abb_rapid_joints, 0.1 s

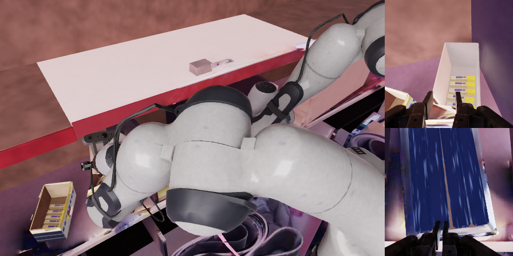R joints 50 44 -20 -120 33 174 8, 565 2 62, 28 -1 -96, -5 -100 0, 7. L joints 61 55 -32 -108 37 194 24, 705 535 167, 73 -3 -68, -19 -97 -15, 36. Camera -31 690 875, 62 -47 -63, -61 -80 0
T_ROB_R: MoveAbsJ [50.2,43.7,-19.5,-120.3,32.6,173.8,8.1], vmax, fine, tool0;
T_ROB_R: g_MoveTo 7.4;
T_ROB_L: MoveAbsJ [60.7,54.6,-32.2,-108.4,37.1,193.7,24.4], vmax, fine, tool0;
T_ROB_L: g_MoveTo 36.3;

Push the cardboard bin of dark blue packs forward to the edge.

T_ROB_R: MoveAbsJ [50.1,43.9,-19.5,-120.1,32.7,174.3,8.1], vmax, fine, tool0;
T_ROB_R: g_MoveTo 10.5;
T_ROB_L: MoveAbsJ [60.7,54.6,-32.2,-108.4,37.1,193.8,24.4], vmax, fine, tool0;
T_ROB_L: g_MoveTo 36.2;
